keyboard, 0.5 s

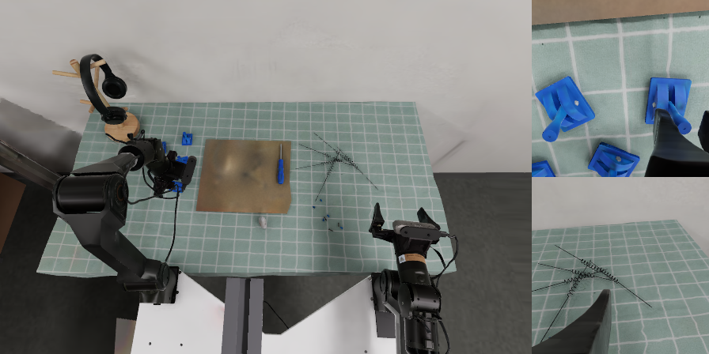R 330 711 203, 11 35 93, 99 0 -11, 100. L -289 863 337, 0 100 0, -19 0 -98, 26. Camera 910, 0 92 38, 100 0 0

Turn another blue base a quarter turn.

L> d1 r18 w45 q1
